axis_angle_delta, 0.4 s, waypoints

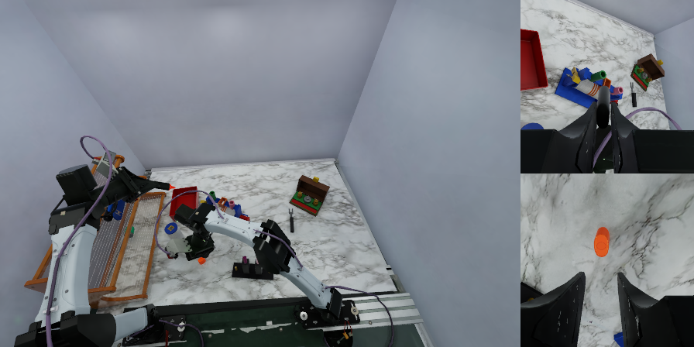R 229 145 68, -22 35 -91, 85 53 0, 34. L 358 268 350, 82 -45 -34, -13 -73 67, 12. Camera -111 -68 879, 67 -4 -74, -8 -100 -2

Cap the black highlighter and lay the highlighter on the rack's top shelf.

right position: -0.9 1.4 -2.9; rotation: 0.07 0.01 1.00 2.3; gripper: 4.4
left position: 0.0 0.0 0.0; rotation: 0.36 0.58 -0.73 0.1; gripper: 0.0
